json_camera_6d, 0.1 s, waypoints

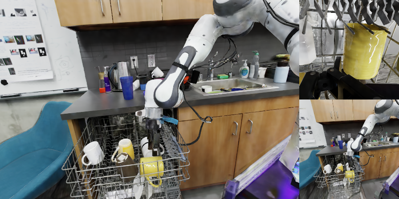R 12 251 675, -4 100 -3, 21 -2 -98, 88. Camera 306, -7 -95 -32
{"arm": {"position": [0.012, 0.251, 0.675], "rotation": [0.977, 0.049, 0.206, 0.207, -0.024, -0.978], "gripper": 0.088}}

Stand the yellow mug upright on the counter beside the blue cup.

{"arm": {"position": [0.003, 0.306, 0.675], "rotation": [0.987, 0.073, 0.142, 0.143, -0.006, -0.990], "gripper": 0.088}}
